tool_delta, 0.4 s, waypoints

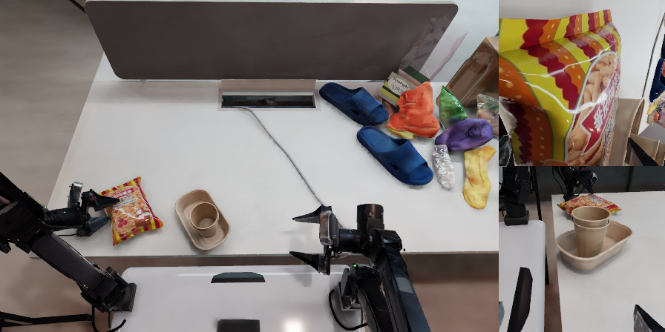R 130 727 245, -97 19 16, 16 1 99, 83. L -387 823 353, 71 54 45, 44 -84 31, 79. Camera 869, 2 85 53, 100 -2 0

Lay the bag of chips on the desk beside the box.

R500500500500500500501 L500501494500500500504
